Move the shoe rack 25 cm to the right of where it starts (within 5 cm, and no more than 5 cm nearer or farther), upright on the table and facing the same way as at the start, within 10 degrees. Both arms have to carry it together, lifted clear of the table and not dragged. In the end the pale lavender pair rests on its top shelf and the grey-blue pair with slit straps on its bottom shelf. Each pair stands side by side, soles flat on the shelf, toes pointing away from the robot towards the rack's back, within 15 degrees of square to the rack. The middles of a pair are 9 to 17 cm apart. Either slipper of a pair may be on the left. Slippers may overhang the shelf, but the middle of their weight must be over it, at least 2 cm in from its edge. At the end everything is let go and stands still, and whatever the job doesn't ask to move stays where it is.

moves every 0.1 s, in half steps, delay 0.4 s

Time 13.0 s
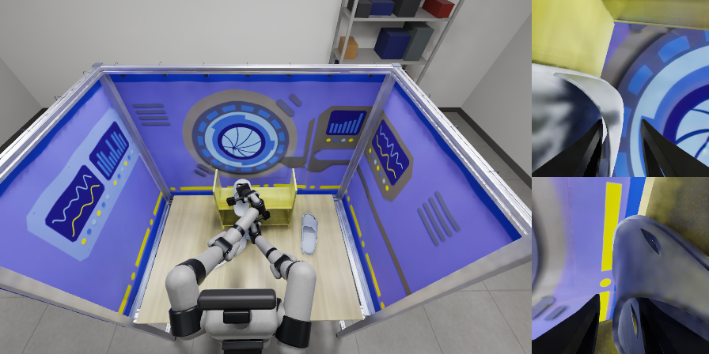C550 R476797436479538590515592465044e522736328 L460755447452540578473409530046e456717338

hold
R501496502
R504496499 L502498496
R505498496 L505498493
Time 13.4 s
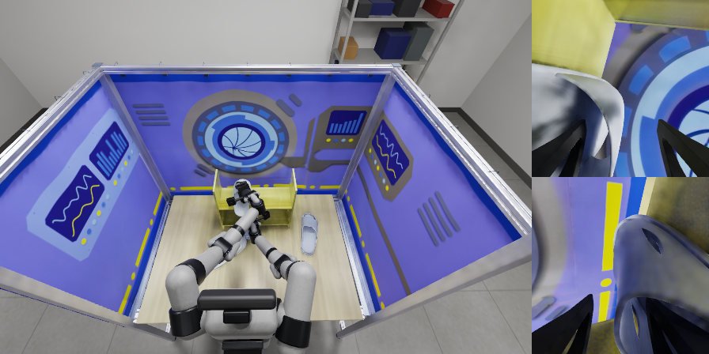C550 R476797436479538590514592465046e522736328 L460755447452540578473409531062e456717338

R504504489 L502498490
R504506483 L501502486
R503510479 L502506483
R505518475 L500506482
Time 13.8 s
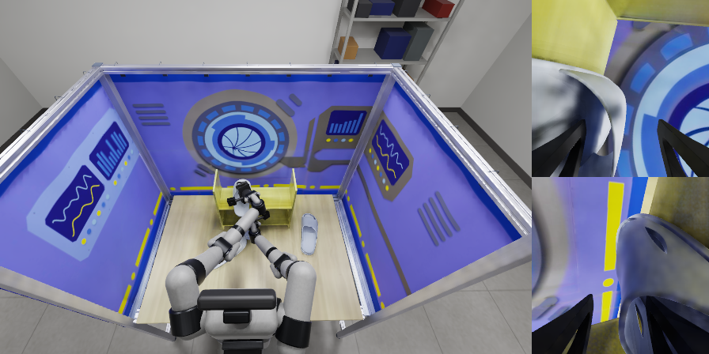C550 R475796436479537591514593466046e523735328 L461755447453541578474409531063e456718337

R507520471 L502504480
R507516471 L503504479
R507516471 L505504478
R506518469 L507504476
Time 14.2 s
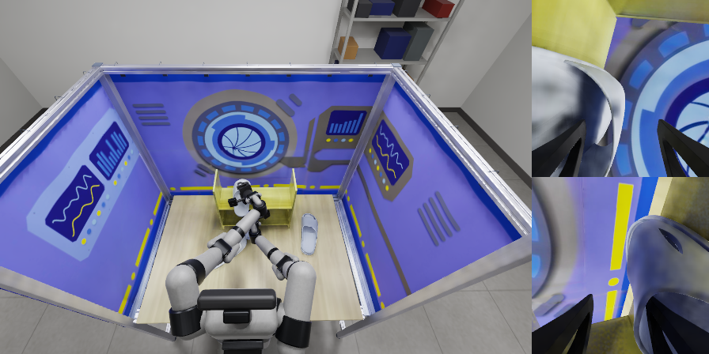C550 R476793436478534591515594468046e525737327 L463754444453540578473409531063e455719336

R505518478 L501506486
R502520483 L495506494
R501516489 L493504498
R500514490 L493504498
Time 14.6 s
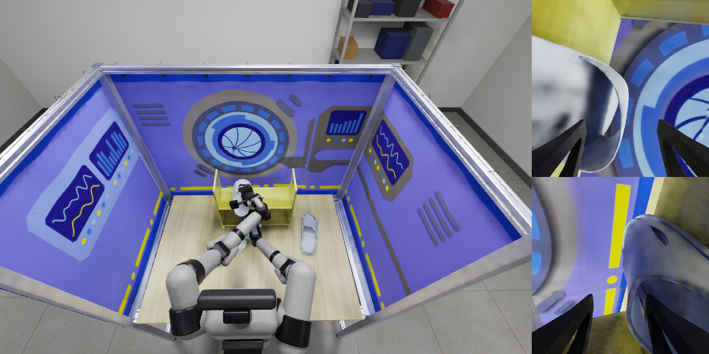C550 R477793432479534591515594468046e528739325 L465754440453540578474409531063e453722335

R500514490 L493504498
R500514490 L493504498
R501512492 L494502499
R501508494
R500504497
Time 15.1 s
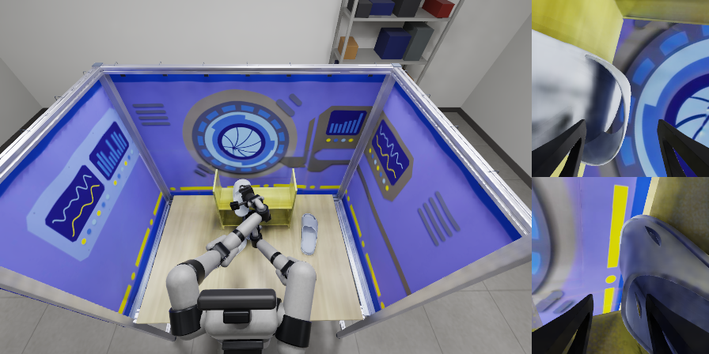C550 R477794431479535591515593468046e530740324 L466754439453540578474409531063e453723335

hold
hold
R503498482
R509494464
